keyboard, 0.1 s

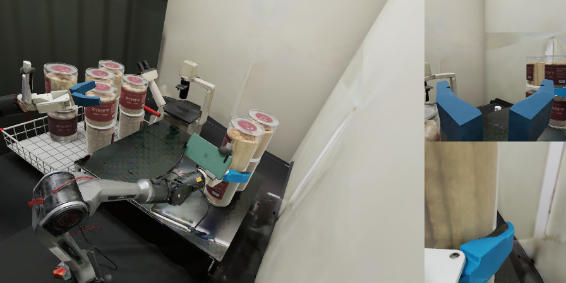R 216 472 673, 64 5 77, 77 1 -64, 108. L -281 378 745, 85 -31 42, 45 0 -90, 120. Camera 800, 15 51 85, 96 -29 0

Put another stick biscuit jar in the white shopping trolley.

R> a5 r1 w3 q1 x23
